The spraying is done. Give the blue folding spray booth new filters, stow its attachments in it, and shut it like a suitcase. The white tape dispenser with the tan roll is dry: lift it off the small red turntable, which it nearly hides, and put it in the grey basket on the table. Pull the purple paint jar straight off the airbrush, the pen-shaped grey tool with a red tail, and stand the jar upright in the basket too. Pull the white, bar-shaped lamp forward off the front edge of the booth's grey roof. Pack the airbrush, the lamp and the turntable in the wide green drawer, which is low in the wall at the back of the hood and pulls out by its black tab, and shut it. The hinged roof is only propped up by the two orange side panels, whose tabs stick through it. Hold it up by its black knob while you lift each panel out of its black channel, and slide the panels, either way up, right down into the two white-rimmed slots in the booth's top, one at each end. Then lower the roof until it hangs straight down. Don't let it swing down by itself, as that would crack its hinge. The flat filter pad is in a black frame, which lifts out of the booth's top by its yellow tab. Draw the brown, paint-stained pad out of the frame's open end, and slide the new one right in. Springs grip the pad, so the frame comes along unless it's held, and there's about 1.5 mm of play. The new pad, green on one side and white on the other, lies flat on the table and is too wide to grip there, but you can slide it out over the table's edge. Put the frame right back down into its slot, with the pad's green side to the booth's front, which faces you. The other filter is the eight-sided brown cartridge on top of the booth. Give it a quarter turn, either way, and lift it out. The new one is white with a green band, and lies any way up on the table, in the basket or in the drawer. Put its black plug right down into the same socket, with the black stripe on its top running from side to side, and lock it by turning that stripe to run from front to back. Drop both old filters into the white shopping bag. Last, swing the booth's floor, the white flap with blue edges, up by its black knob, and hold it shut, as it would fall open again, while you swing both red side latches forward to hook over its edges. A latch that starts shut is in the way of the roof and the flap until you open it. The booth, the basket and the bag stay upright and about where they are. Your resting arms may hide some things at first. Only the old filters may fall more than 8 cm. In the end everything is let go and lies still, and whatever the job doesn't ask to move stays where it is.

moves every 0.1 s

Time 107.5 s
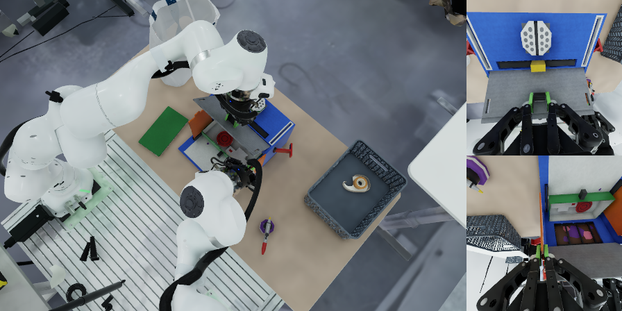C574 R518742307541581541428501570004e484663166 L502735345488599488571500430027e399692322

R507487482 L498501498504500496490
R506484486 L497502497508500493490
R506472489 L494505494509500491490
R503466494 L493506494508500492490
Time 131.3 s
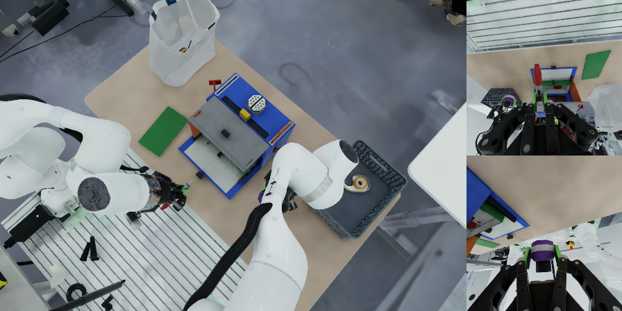C574 R531756286453586481538500408050e504669202 L465734288535592519434510575014e332663324

R522498499500498500490 L494503513500493497490
R527498498 L493504515500490496490
R537498497499498500490 L490505517500489495490
R525500497 L493503512500493497490
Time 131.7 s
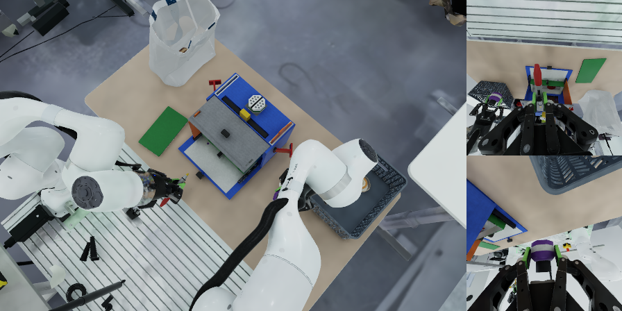C574 R543755286454586480540500408050e508672206 L462736293537590523425514565014e327664325

R522498500 L495503513500493497490
R527497499500498501490 L494504515500490496490
R537497497 L490505518500489495490
R525499498499498501490 L492503512500493497490
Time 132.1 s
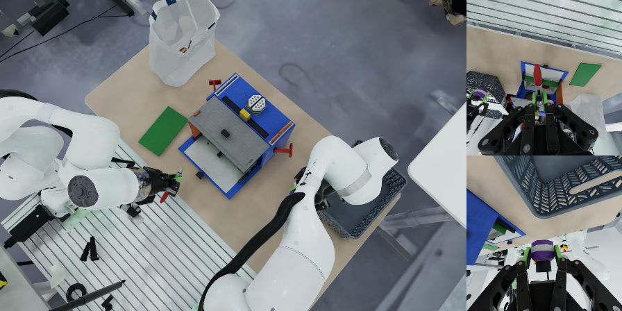C574 R555754286454586480542501409050e514677211 L459737298538588527418519555014e324664326

R521498500 L494503512501493497490
R526496499 L493504514500490496490
R537498497499498501490 L490505518500489496490
R526499497 L493502513500493497490
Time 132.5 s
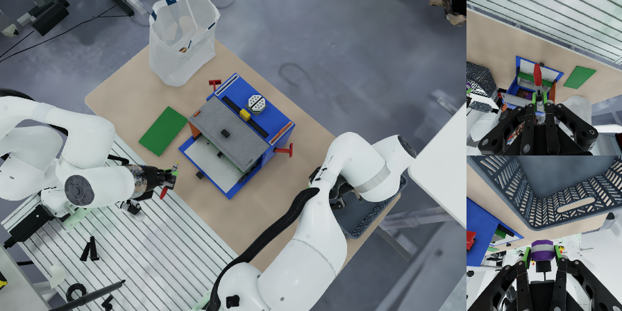C574 R567754286454586478544500410050e521683216 L456739303538587531413523543014e320665326

R523498500 L494502513501493497490
R527496500500498500490 L493504514500490496490
R537497497 L490505518500489496490
R525499497 L493502513500493497490
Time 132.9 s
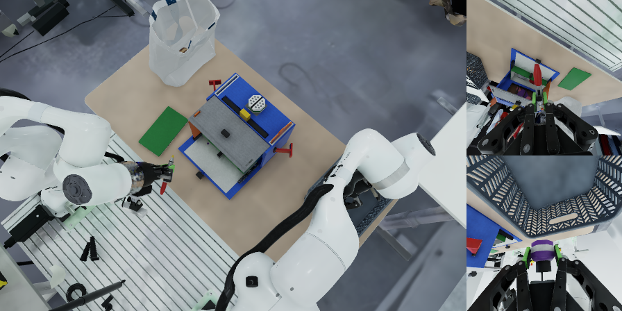C574 R579753287455586478545500411050e529693221 L453741308538585535409528531014e316666326

R522503500499498501490 L492504513501492496490
R526507501 L490505518500488495490
R529510498 L489505518500489496490
R518520496 L490503517500490496490
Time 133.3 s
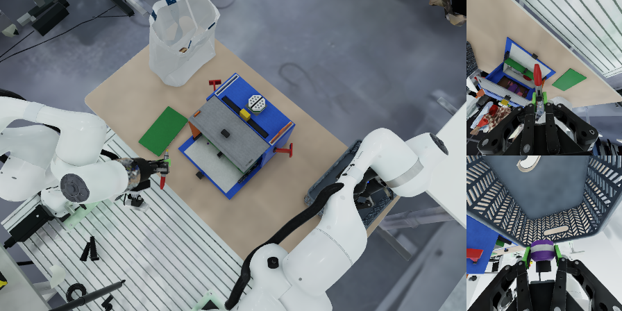C574 R589758287455586476547500412050e537706225 L449743313537584540407533517014e312667325

R506525499 L490505517500488495490
R503528500500499501490 L489506518501488496490
R503532497 L490504517500490496490
R502533496 L491503516500489496490
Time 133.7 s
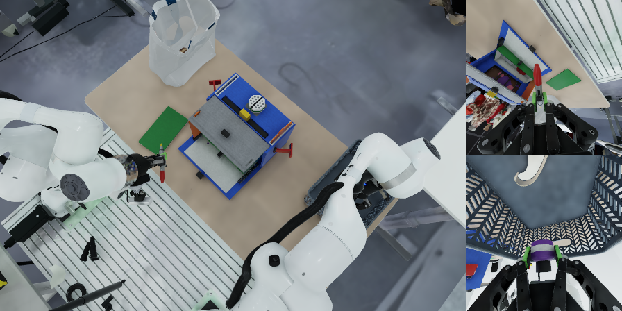C574 R590770287455586476547500412050e538707226 L445746319535582545408539501014e309668323

R499535497 L490504517500489496490e490503490
R499523497 L493503512501493497490
R500522497 L492503513500492497490
R500528497 L489505516499488496490
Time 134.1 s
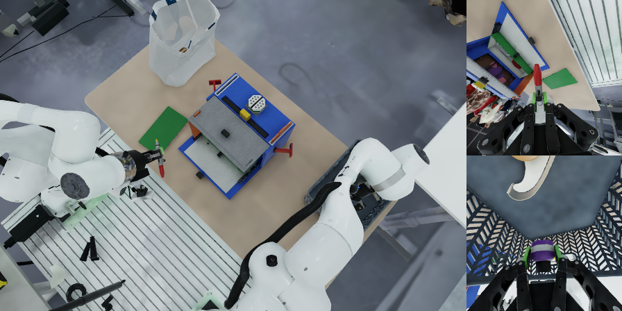C574 R590781287455586476547500412050e537707226 L441748324533581549411544487014e306669321

R499533497 L489505518500489496490
R499527498 L488505519501487495490
R500518498 L485507523500484494490
R500509497 L484508525500483494490
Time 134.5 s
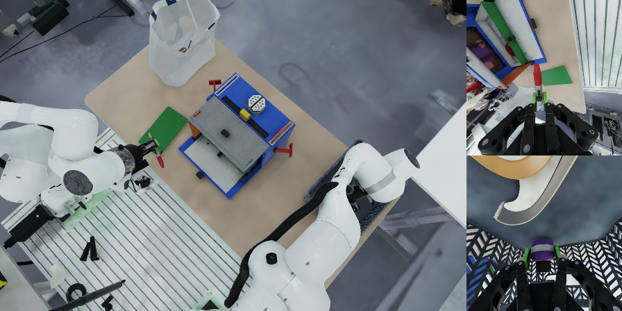C574 R590791287455586476547500412050e537708227 L436751332528579554420550468014e303670318

R500505497 L485507524500483494490
R499500498 L490503515501490496490
R499500498 L492502513500492497490
R499500498 L491503514500490496490
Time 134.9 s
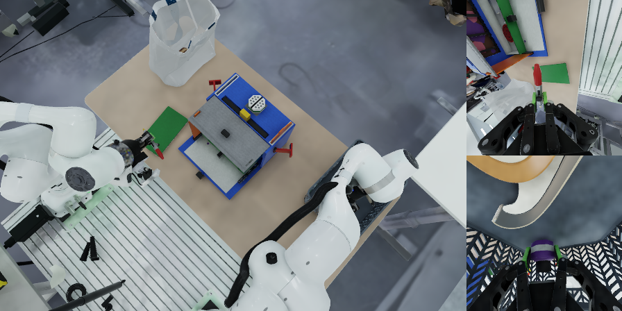C574 R590792287455586476547500412050e537708227 L431753338523578558430555454014e302671316

R500500497 L490505516500490497490
R500500498 L494503511500494498490
L495501509500495498490
L495501509501495498490
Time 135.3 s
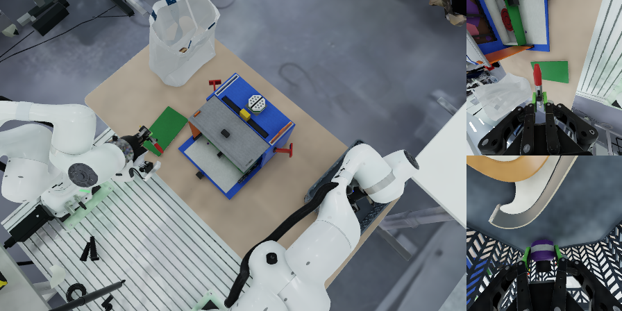C574 R590792287455586476547500412050e537708227 L429754341520578559437557447014e301671315

L494502509501495498490
L495501509501495498490
L495500509500495499490
L495501508500496499490
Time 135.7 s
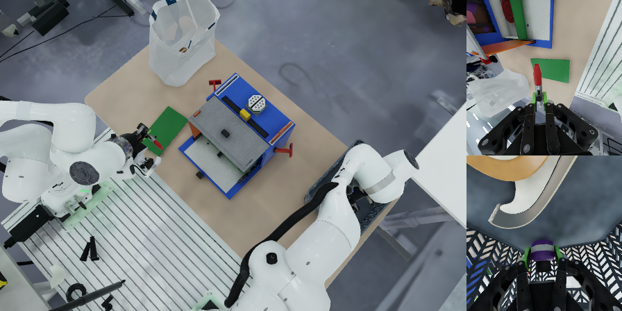C574 R590792287455586476547500412050e537708227 L427755344518577561442558443014e300671314

L496501505
L498500503
L499499503
L499499503
L499499503
L499499503
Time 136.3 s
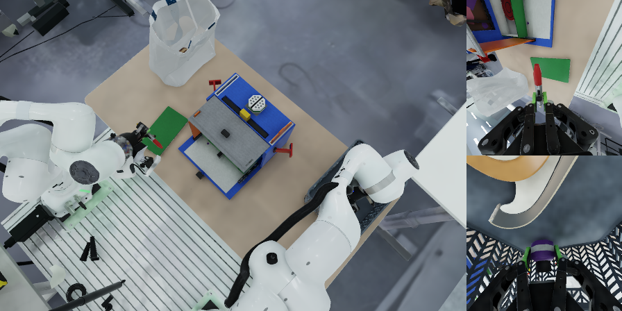C574 R590792287454586476547501412050e537708227 L427755345518577561443558442014e300671313

L500499502
hold
hold
hold
R500500499500500500516
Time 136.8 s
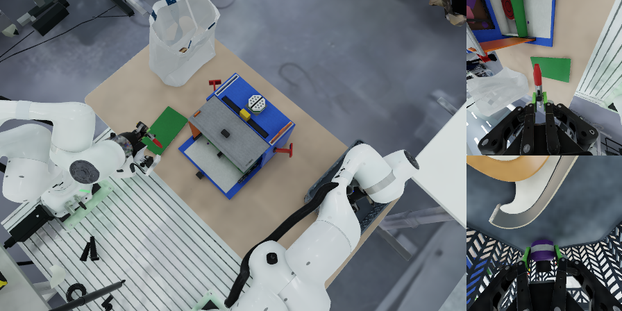C574 R590792287454586476547501412050e537708227 L427755345518577561443558442014e300671313

R500500499500500500516
R499500500500500500516
R499500500500500500510
hold
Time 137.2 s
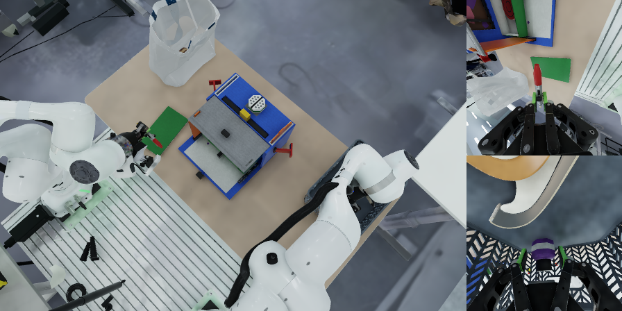C574 R590792287454586476547501412066e537708227 L427755345518577561443559442014e300671313

hold
hold
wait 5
R500481500
R500462500
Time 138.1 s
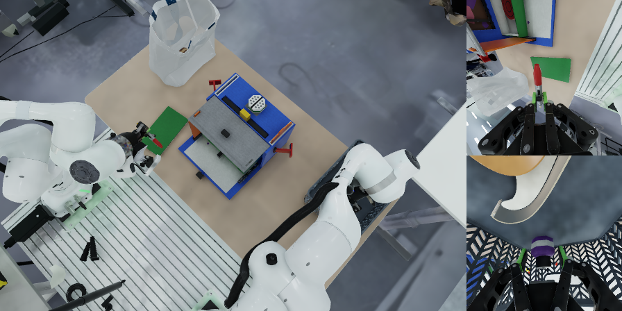C574 R590788287455586476547501412066e537707227 L427755345518577561443559442014e300671313

R500444499
R499444499
R497448499
R495448501500499500500
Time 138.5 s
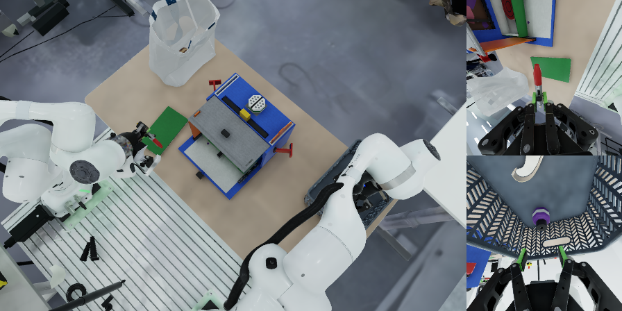C574 R589764286455586476548500412066e536703225 L427755345518577561443559442014e300671313

R485459507502498498500
R477472512503498496500
R469489515503498496479
R469494515503498495479
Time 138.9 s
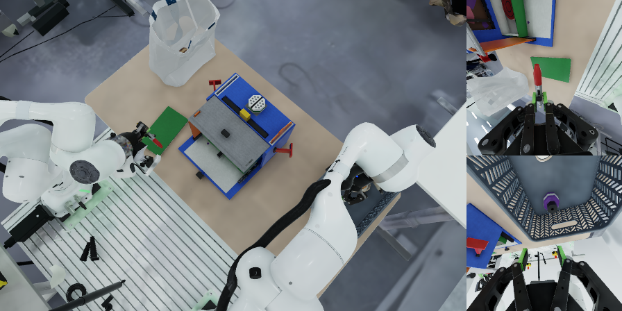C574 R579753292461589478551501414058e528694223 L427755345518577561443559442014e300671313

R471498515503498495482
R480498509502498497491
R479497510502498497500
R477498513503498496500
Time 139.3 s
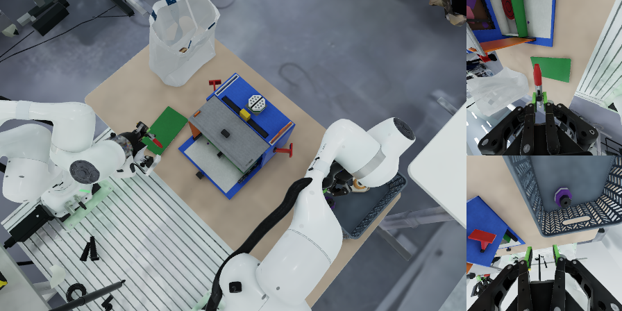C574 R569751297466592481553502415044e520686220 L427755345518577561443559442014e300671313

R468496517504498495500
R477496511502498497500
R482498509502499497500
R479498512503498496500
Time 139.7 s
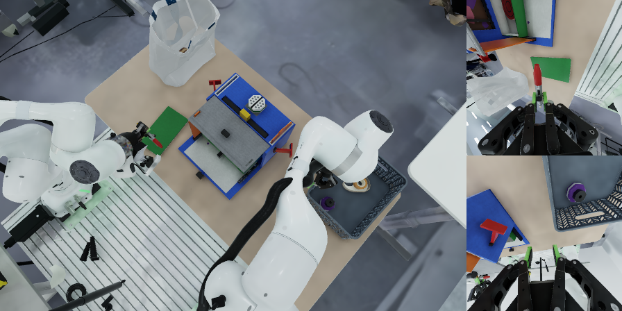C574 R559750303472595484556502417044e513680217 L427755345518577561443559442014e300671313

R467495518504497494500
R477495510502498496500
R483498509502499497500
R479498513503498497500
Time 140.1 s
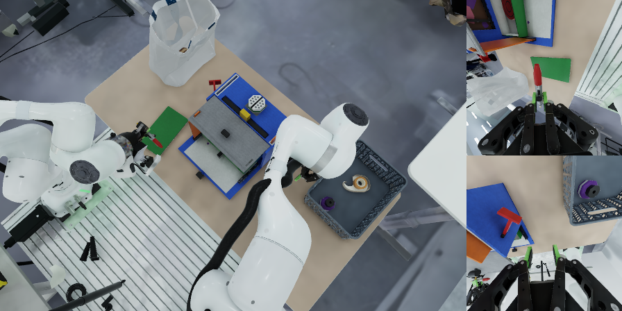C574 R549748308478597487559502419044e507676214 L427755345518577561443559442014e300671313

R466494519504497495500
R477496511502498496500
R483498509503499497500
R480498513504498496500
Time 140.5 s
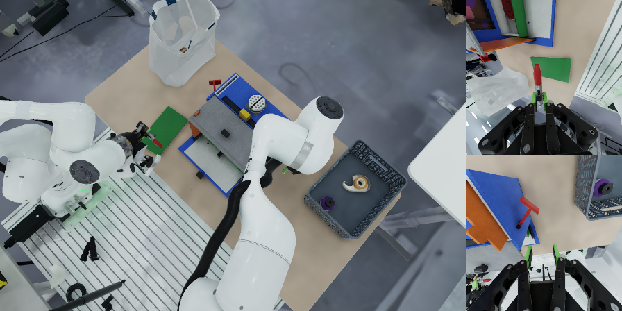C574 R539746314485598491562503421044e502674212 L427755345518577561443559442014e300671313

R467494518504497495500
R477495510502499496500
R483497510502499497500
R479497513503498496500
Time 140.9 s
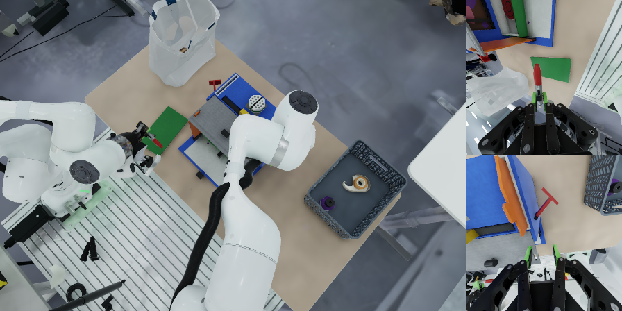C574 R528744319491599495564502423044e498672210 L427755345518577561443559442014e300671313

R467494518503497495500
R478496511502498496500
R484497510503499497500
R478496514503498496500
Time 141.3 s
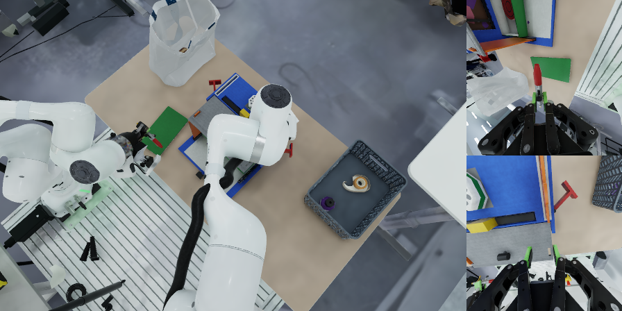C574 R518743325497600499567502426044e495671210 L427755345518577561443559442014e300671313

R466495517503497495500
R478496512502499496500
R485497511503499497500
R479495514503498496500
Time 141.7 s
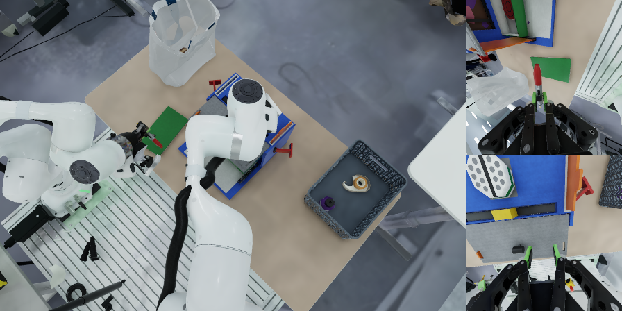C574 R508741330502600504569501428044e492671211 L427755345518577561443559442014e300671313

R466494518504497495500
R478496513502499496500
R488503511502499497500
R485507514502498497500
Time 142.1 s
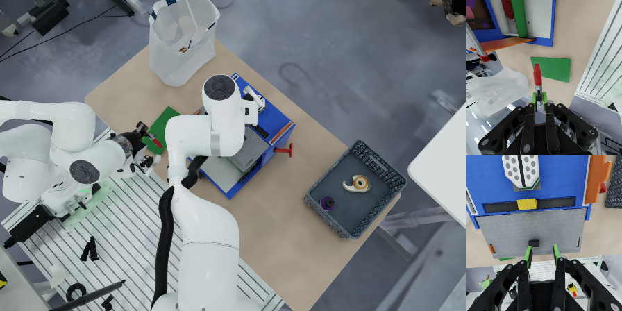C574 R498740336508599508571500430044e490672212 L427755345518577561443559442014e300671313

R484518512502499497500
R496528507
R506520503500500500460
R503505502500499501460
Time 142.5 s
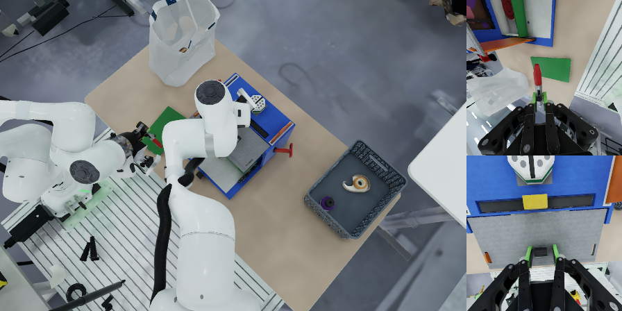C574 R496749338510599509572499431037e489673214 L427755345518577561443559442014e300671313

R497495501500500501460
R499498500500500500468
R500501499499500500474
R501501499499500500474
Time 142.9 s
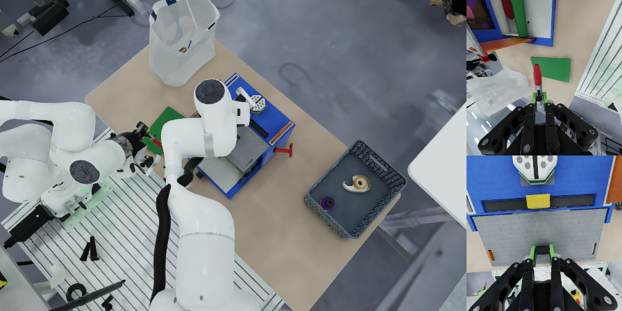C574 R496748339509599509572499431027e489673214 L427755345518577561443559442014e300671313

R501500499500500500474
hold
hold
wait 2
R503490502499500501490
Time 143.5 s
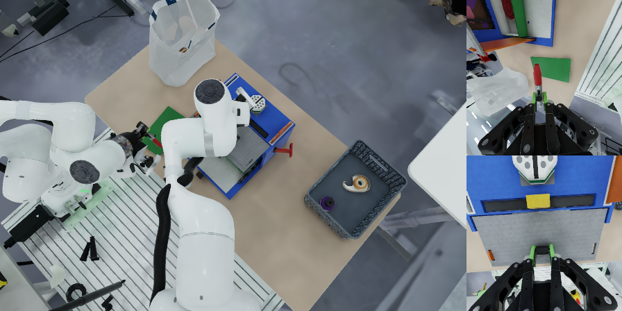C574 R496748339509599509572499431027e489673214 L427755345518577561443559442014e300671313

R506480504498500502490
R509476508497500503490
R510479510497501503490
R512483512497501502490
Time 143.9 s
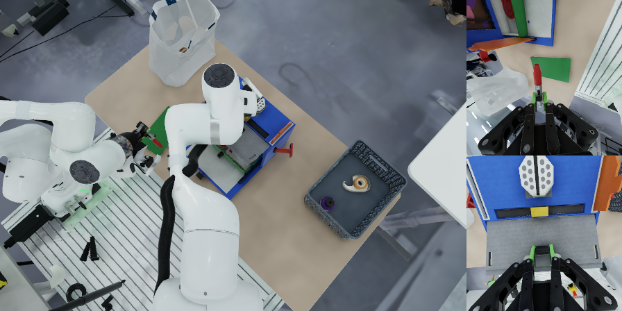C574 R499739342506600506572500431027e490677220 L427755345518577561443559442014e300671313

R514483514497500502490
R508491509
R503497503
hold
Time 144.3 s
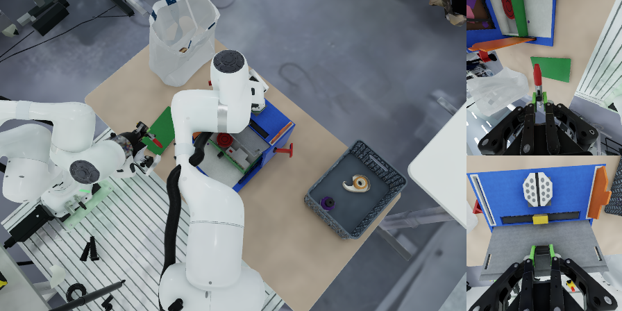C574 R502736345504600503572499431027e492681226 L427755345518577561443559442014e300671313

hold
hold
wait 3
L514503496
L528505491
